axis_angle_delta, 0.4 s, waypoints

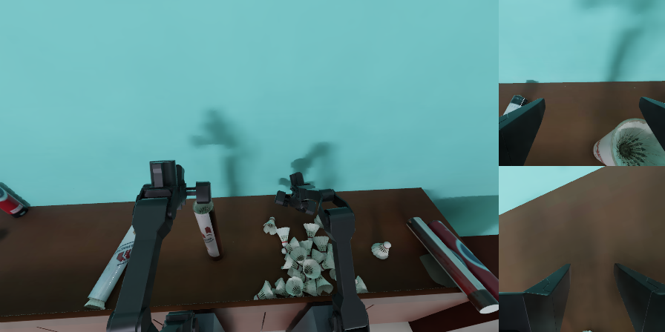R 511 -188 74, 37 3 -93, -32 -93 -16, 40. L 351 237 443, 77 3 -64, 1 -100 -2, 86. Camera -89 48 983, 70 -3 -71, -5 -100 -1

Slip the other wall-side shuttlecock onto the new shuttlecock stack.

right position: -2.9 9.0 -1.2; rotation: 0.45 0.89 0.03 28.2; gripper: 4.0
left position: 0.0 0.0 0.0; rotation: -0.07 -0.99 0.13 0.1
